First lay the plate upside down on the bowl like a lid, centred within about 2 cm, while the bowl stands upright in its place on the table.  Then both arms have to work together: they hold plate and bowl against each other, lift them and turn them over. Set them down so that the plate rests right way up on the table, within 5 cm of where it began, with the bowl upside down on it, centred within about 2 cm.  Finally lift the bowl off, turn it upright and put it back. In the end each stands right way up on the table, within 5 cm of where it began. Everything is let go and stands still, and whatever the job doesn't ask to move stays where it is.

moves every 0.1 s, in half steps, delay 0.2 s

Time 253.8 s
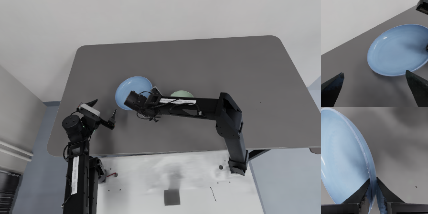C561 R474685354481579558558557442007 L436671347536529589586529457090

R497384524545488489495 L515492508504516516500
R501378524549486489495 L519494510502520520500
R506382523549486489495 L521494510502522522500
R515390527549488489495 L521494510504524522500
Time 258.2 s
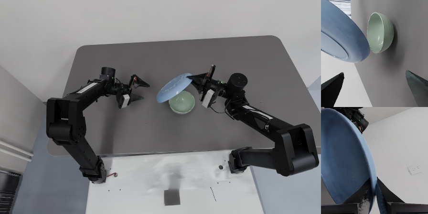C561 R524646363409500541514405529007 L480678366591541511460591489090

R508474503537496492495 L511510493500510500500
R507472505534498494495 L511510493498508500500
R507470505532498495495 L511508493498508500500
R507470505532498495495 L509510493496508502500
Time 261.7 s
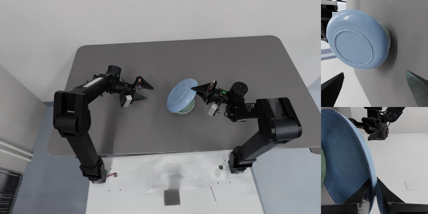C561 R531665363405501532499400501009 L483681366590543502457590498090

R523528488496498500512 L500504500
R527538485496498500519 L500506500
R528542483496498500513 L502506500
R528550483494498497517 L508508501500502500500
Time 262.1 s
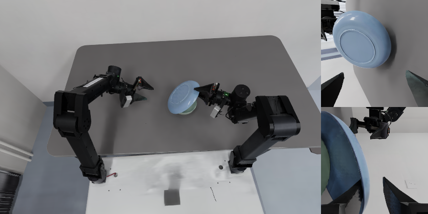C561 R534668362405500533500400500031 L483681366590543502457590498090

R528554483493498495511 L512510503500504500500
R522554484493498491515 L519512504500506500500
R514550484493498491510 L521510506502506500500
R509544487493498487515 L525512505502508500500
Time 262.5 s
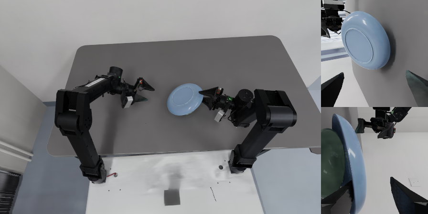C561 R540676360406503533497400502052 L485683366590543500457590498090

R507540487490498485510 L527514507502508500500
R501540490488498483514 L529516507502510500500
R497542492488498481509 L531516507502510500500
R493542493488498479513 L531516505502510500500
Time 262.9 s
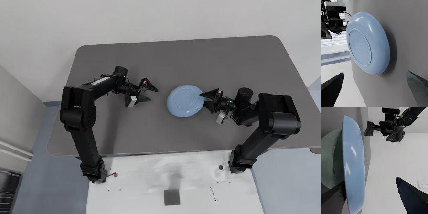C561 R542682359406512532489401504070 L489686367590543496457590500090

R489542491488498479509 L531516505502510498500
R487540491488498479510 L524512503502508498500
R487536493490498481506 L518508502502506500500
R489530493490498485500 L512504503
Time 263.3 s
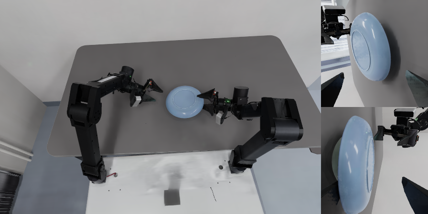C561 R541688360409526531476403509086 L495690367590543491457590503090

R491526491491498489500 L510504503502504500500
R493520491493498491500 L508504503
R493518495493492493500 L510504503500504500500
R496518498493486493500 L512506503
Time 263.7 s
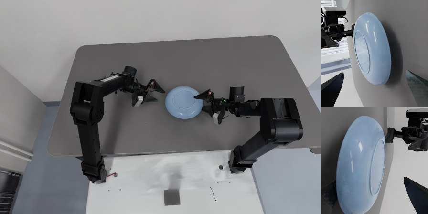C561 R539692360412536530466407512090 L497691368590543489457590505090

R498520498493482493500 L512508501500504500500
R497518490491486495500 L508506501
R497512486492492499500 L504502502
R497508486494496501500
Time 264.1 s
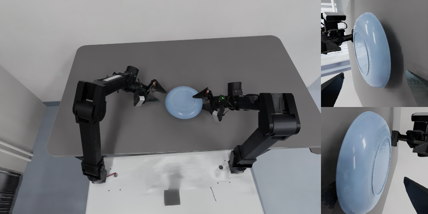C561 R539694362412541524460409510090 L499692368589543487457590505090

R497506488494496503500
R497506488494498503500
R497506488494498503500
R497504490
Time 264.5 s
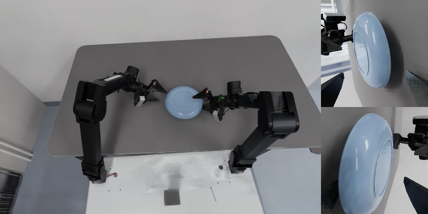C561 R539695362412542522459409510090 L499692368589543487457590506090

R497502492
R499502494
hold
hold
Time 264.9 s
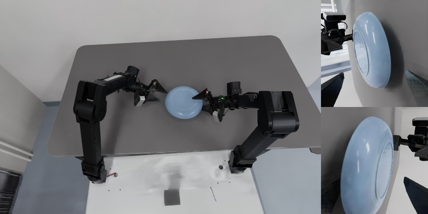C561 R539695361411541521460409511090 L499692368589543487457590506090

hold
hold
R499502506 L516506502500506500500
R499504512 L531512505500510500500
R498506518500500498500 L547518503500514500500
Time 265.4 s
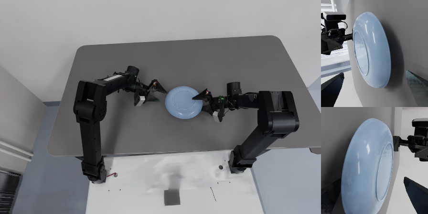C561 R538695360411541521460409512090 L499692369589543486457590506090

R496506523 L553520503498514500500
R488506519 L554518498498508500500
R484504516 L548512493
R485502514 L538506496
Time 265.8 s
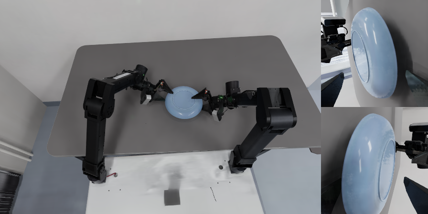C561 R538697362411541519460409512090 L508696369588543479458590509090

R485502512 L528508499
R485504510 L522512498
R487504509 L518510498
R489504507 L516508498
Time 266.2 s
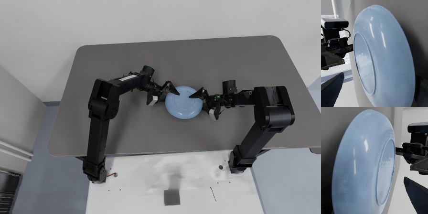C561 R534697364411541519460409512090 L515696368588542477459591509090

R491502507 L514508499
R490502505 L510510499
R495502507500502498494 L506510499500498502494
R495500507500502498494 L504508502500498502494
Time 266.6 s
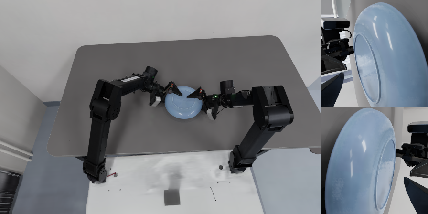C561 R532697364411542520460409512090 L519697367588542478459591509090

R498494504500502500488 L500500502500498500488
R500486502502500502488 L498494500500500498488
R500486502502500502488 L500490498500500496488
R498488502502498504488 L502490498500502496488
